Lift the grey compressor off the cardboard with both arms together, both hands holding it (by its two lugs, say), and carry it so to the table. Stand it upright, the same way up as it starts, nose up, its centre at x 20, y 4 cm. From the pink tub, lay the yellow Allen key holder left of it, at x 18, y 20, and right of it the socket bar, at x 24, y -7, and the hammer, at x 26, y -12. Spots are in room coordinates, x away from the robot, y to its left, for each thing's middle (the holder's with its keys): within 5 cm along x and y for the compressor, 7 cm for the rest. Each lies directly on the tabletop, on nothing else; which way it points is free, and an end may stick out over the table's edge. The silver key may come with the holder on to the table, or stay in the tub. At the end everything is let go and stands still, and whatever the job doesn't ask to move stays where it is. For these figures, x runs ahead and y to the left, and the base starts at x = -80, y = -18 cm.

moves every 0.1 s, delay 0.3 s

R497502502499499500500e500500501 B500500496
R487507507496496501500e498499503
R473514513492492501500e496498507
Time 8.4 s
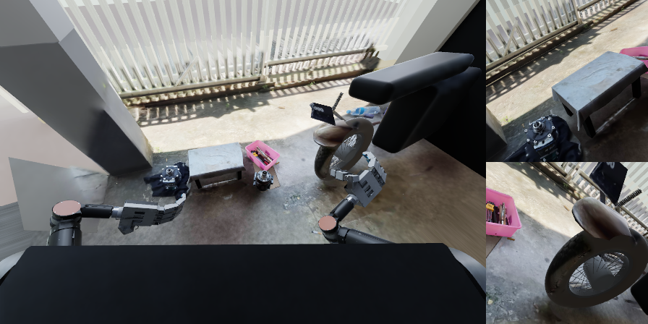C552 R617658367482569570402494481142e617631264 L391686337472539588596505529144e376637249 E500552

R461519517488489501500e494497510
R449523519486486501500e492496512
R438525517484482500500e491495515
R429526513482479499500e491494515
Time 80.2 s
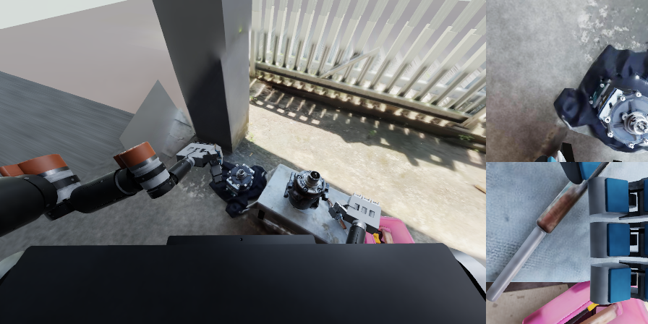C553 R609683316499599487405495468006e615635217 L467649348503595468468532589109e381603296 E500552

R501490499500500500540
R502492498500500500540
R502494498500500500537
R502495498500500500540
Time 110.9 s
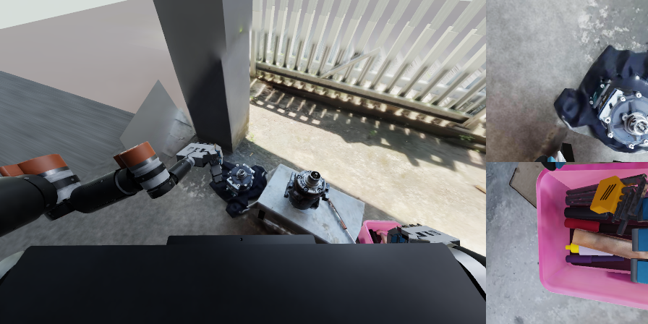C553 R667696274508572431443447438077e680580214 L467649348504595468468532589110e381603296 E500552

R499497494
R499499497
hold
hold
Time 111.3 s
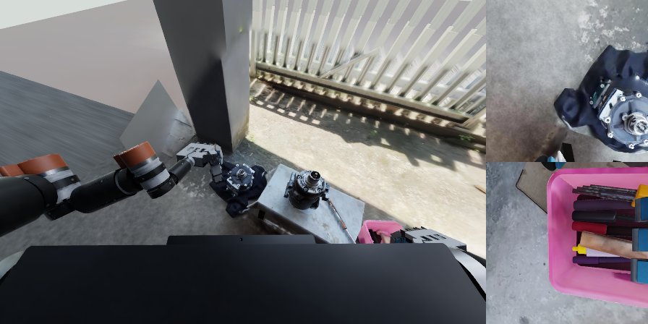C553 R666694270508572432443447437076e680577211 L467649348504595468468532589110e381603296 E500552

hold
hold
R502504503504499500505
R504509506506499500505
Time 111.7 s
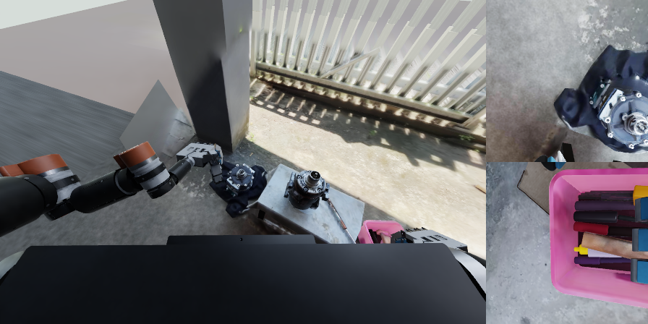C553 R666693270508572432443447437076e681576211 L467649348504595468468532589110e381603296 E500552

R506510506506498498517
R505510507506499499516
R504510505505499500507
R505509506506498499500
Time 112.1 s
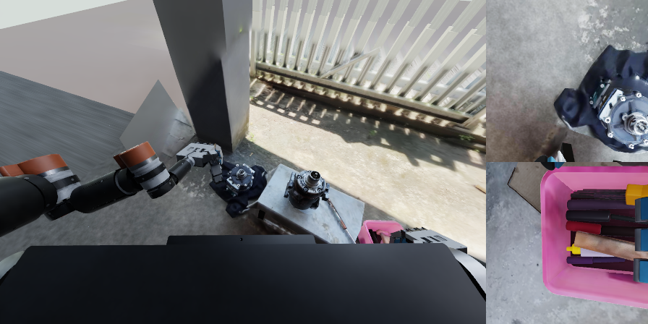C553 R667696272509577436444451433083e681577212 L467649348504595468468532589110e381603296 E500552

R504508505505499499500
R501505502
R501504502502500500521
R503506504503500500521
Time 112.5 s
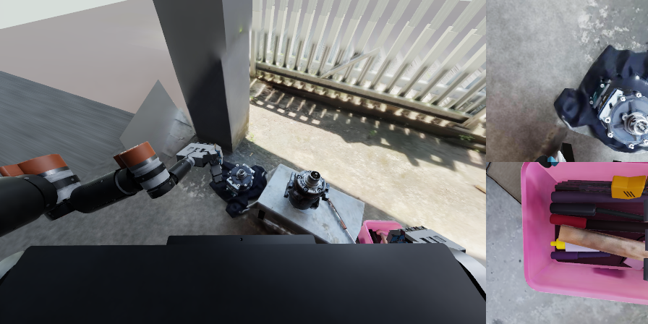C553 R669699274511582444445458428094e680580213 L467649348504595468468532589110e381603296 E500552

R503506504503499499508
R502505503503499499500
R501505503503500500500
R501505503503500500500
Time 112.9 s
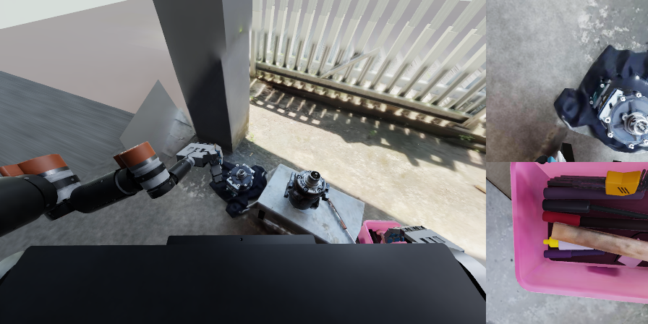C553 R670702276512584447445461426113e679583213 L467649348504595468468532589110e381603296 E500552

R502504502
R502504502502499500500
R501504502
R501503501502500500500
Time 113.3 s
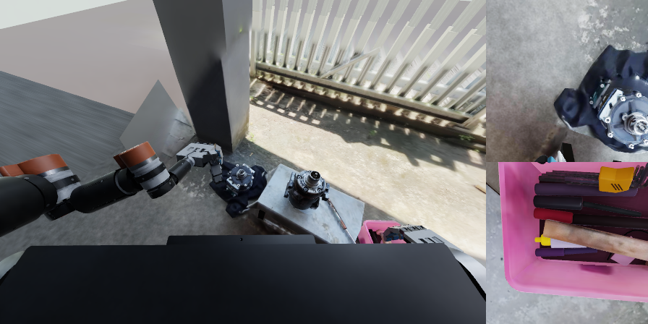C553 R671703277512586451445465424113e678586213 L467649348504595468468532589110e381603296 E500552

R501502502
R501502501
R501502501501500499520
R501503501501500499520
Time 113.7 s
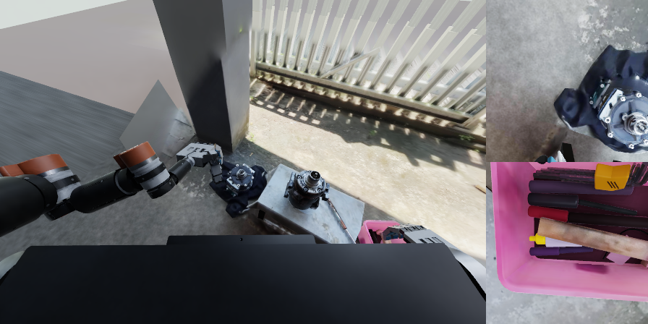C553 R671705278512588454445467423113e677588213 L467649348503595468468532589110e381603296 E500552

R500502501501500500508
R500502501
R501503501501500500500
R501502501
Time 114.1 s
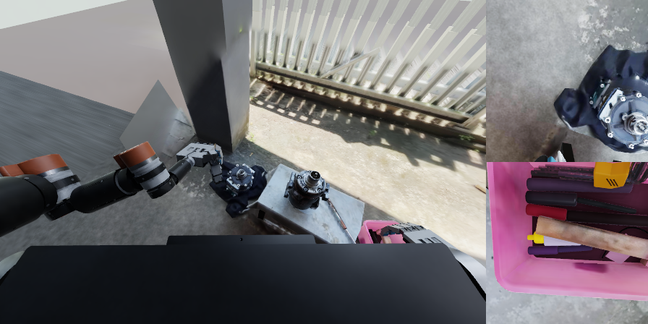C553 R672705278513588455445469422131e677589213 L467649348504595468468532589110e381603296 E500552

R501502501501499500500
R501502501
R501502501501500500500
R500502502502500500500
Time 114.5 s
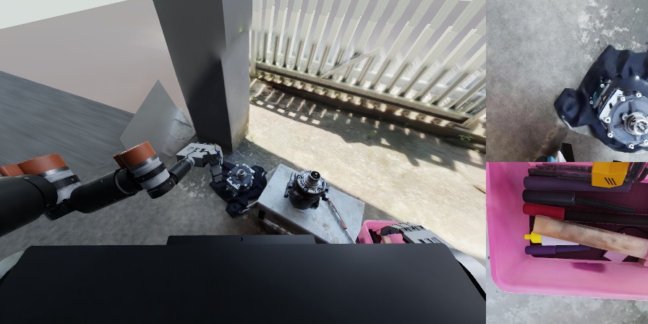C553 R672706279513589456446470422131e677590213 L467649348504595468468532589110e381603296 E500552

R500503501
R501502500
hold
hold
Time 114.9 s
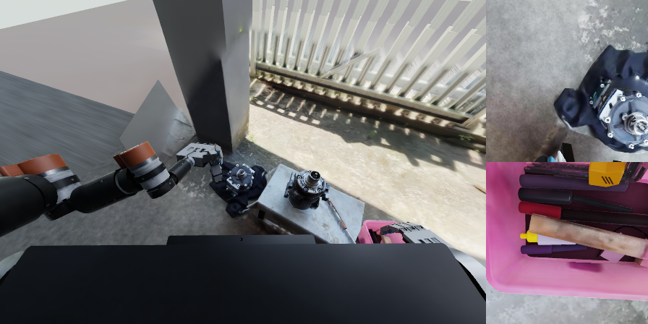C553 R672707279513590458446471421131e676591214 L467649348504595468468532589110e381603296 E500552

hold
R497503503502498502500
R495505505504496505500
R494507507506494506482
R494508508506493507482
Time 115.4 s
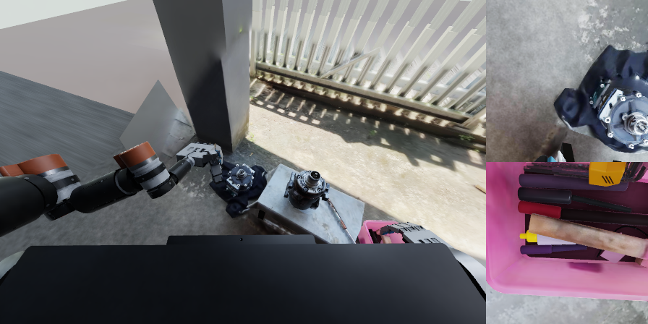C553 R672707279513590459447471420132e676592214 L467649348504595468468532589110e381603296 E500552

R494508507505493507500
R498505505503496503500
R498505504502498502485
R496506504503497504485
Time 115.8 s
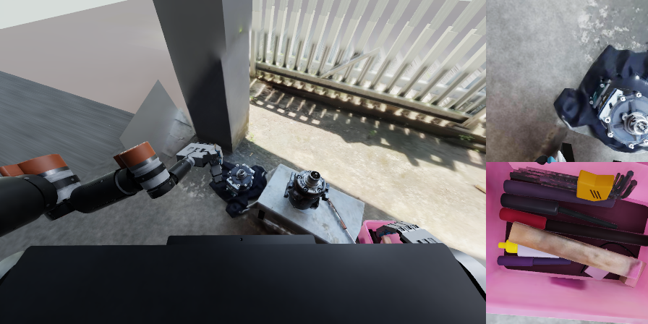C553 R669710282506594467457473414112e674597219 L467649348503595468468532589110e381603296 E500552

R496507505503496504500
R497506504503497502500
R498506502502499501495
R499507501500500501495
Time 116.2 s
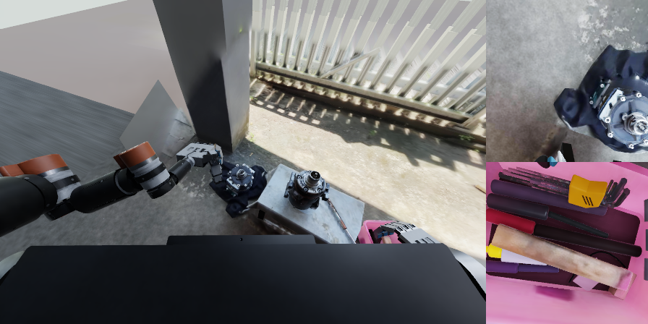C553 R668712284502596472463474411095e671603223 L467649348503595468468532589110e381603296 E500552

R499506501
R499505500
R499505500
R499505501
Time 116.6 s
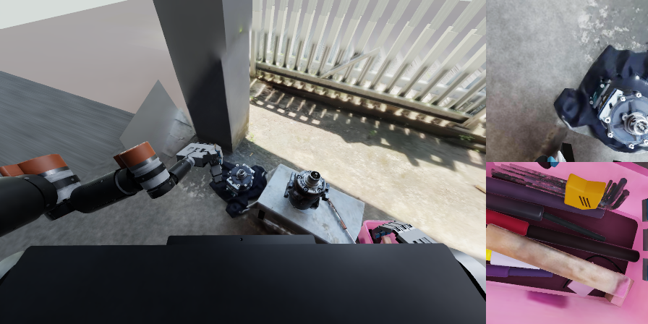C553 R667715285501596474465475409092e668608226 L467649348503595468468532589110e381603296 E500552

R499504501
R499504500
R499503500
R499503500
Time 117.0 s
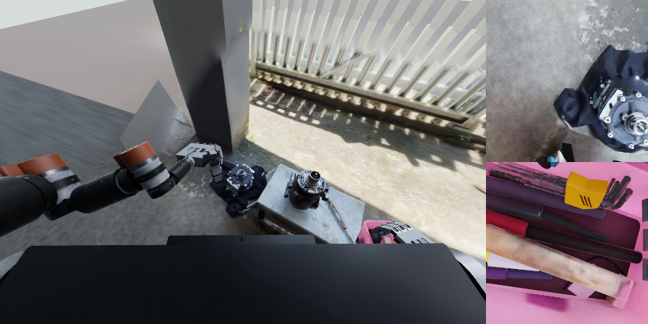C553 R667717285501596474465475409092e666611227 L467649348503595468468532589110e381603296 E500552

R500503500
R500503500
R500503500
R499503500
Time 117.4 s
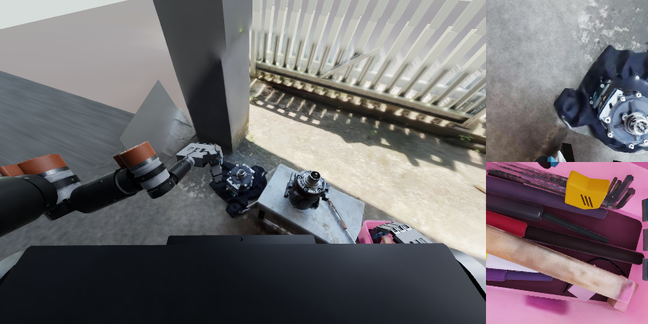C553 R666718285501596474465475409092e665612228 L467649348503595468468532589110e381603296 E500552

R499502501
R500502500
R500502500
R499503500
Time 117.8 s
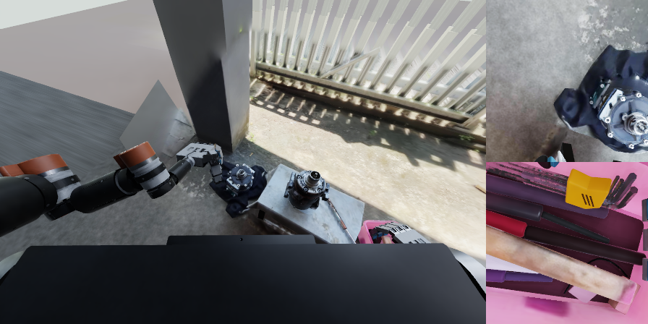C553 R666719285501596474465475409092e663614229 L467649348503595468468532589110e381603296 E500552

R499503500
R500502501
R500502500
hold
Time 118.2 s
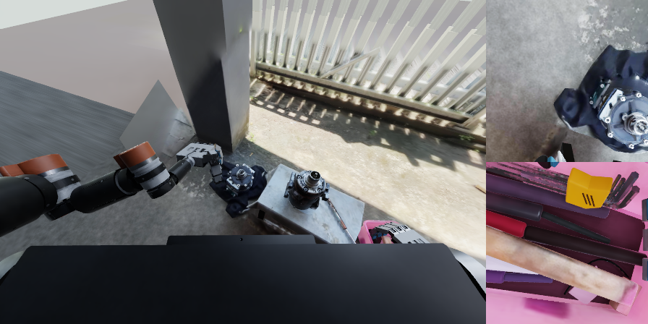C553 R666720285501596474465475409092e662615229 L467649348503595468468532589110e381603296 E500552

hold
hold
hold
R500503500
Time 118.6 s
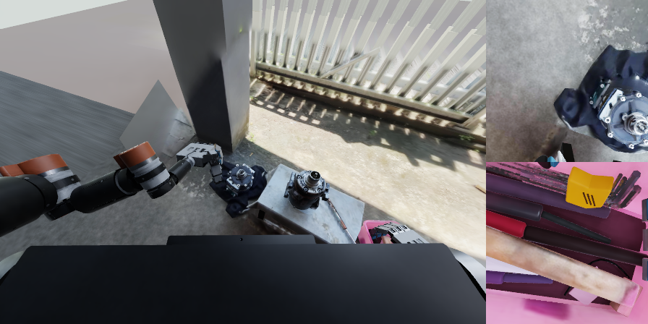C553 R666720285501596474465475409092e661616230 L467649348503595468468532589110e381603296 E500552

R500505500
R499507501
R499508501
R499507501
R498506501
R499507501
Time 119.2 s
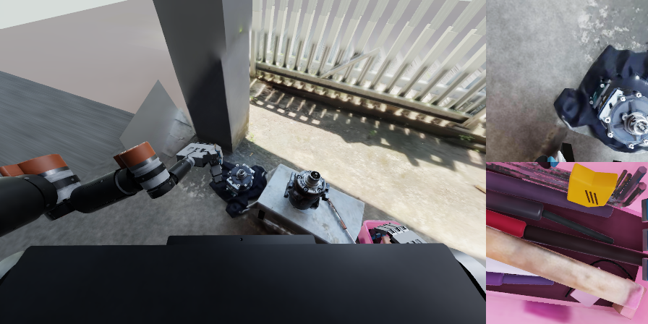C553 R666723284501596473465475409091e657620233 L467649348503595468468532589110e381603296 E500552

R500508500
R500505500
R500505500
R500507500
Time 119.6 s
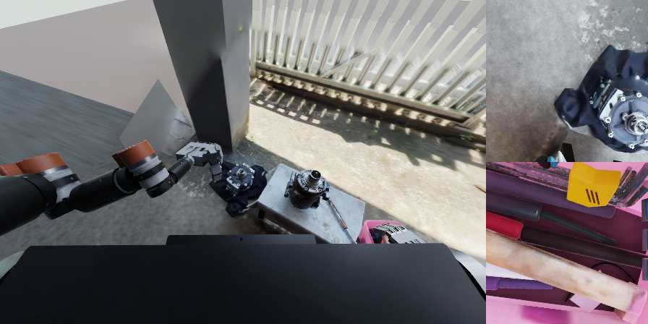C552 R670726287500596474466475409092e658625238 L471650349504595468468532589110e385605297 E500552

R499507500
R500508499
R500500500500500500500
R500500500
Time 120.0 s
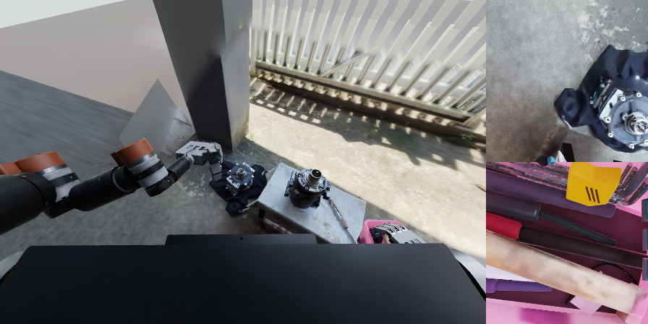C553 R667722283499596474465475410093e655622235 L469646346503595468468532589110e382601296 E500552

R499497500 L499497499
R500494500 L500496499
R501492499 L500497499
R501494499 L500498500
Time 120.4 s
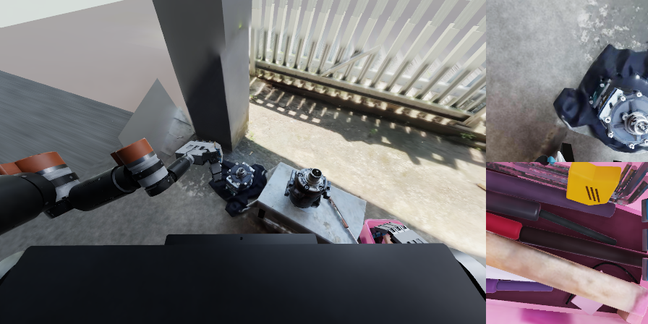C553 R667721283498597474465475410093e655621235 L469645347504595468468532590110e382601296 E500552

R500497500e530482474 L500497499e501502504
Re530484474 L500497499e501504504
R502498497e512495490
hold
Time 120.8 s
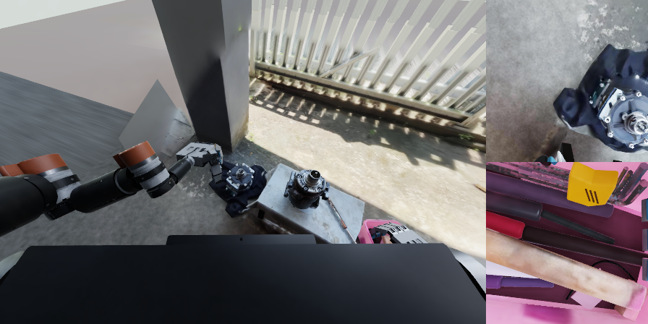C552 R670724288499597474466475409092e659624238 L471650349504595468468532589110e385605297 E500552

hold
hold
hold
hold
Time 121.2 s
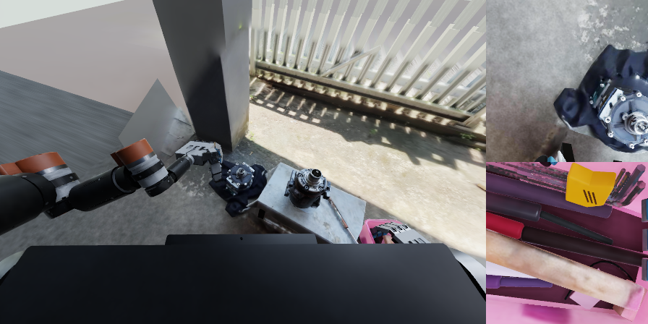C553 R667719283498596474465475410092e663615228 L469645346503595468468532589110e382601296 E500552

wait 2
R501501500500499501500
R501501500499498501500
R503501501499496499500
R504500501499494499500
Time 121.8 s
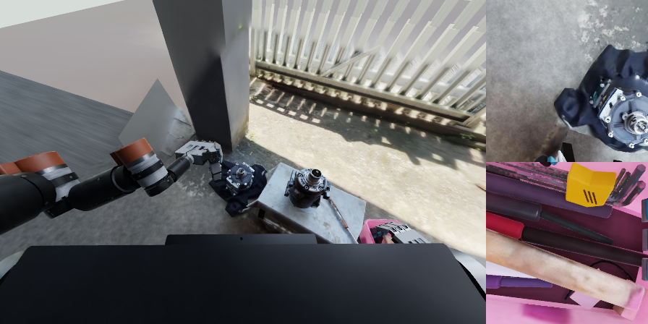C553 R668719283498596474465475410092e663615229 L469645346503595468468532589110e382601296 E500552

R503502502498494500500
R502502501498495500500e489512515
R502504500499497500500e488514511 L500502501
R500505497499496499500e493510509
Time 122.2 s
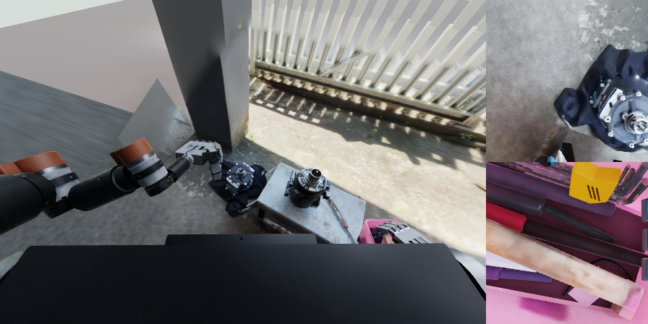C553 R669719283501596472471473408091e660618233 L469645346503595468468532589110e382601296 E500552

R500503503
R500502501
R500502501
R500502500
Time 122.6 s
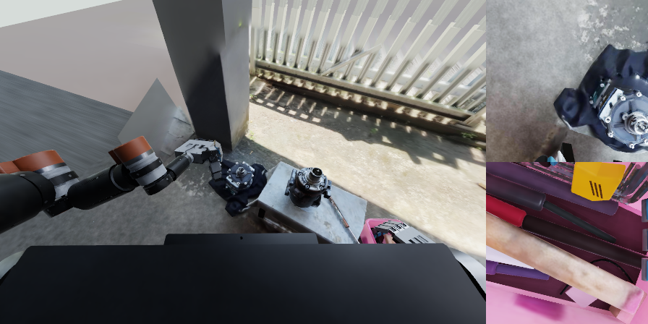C553 R674716284502596471473473408091e663617237 L474641348503595468469532590110e387598299 E500552

R500502500
R500502501
R500502501
hold
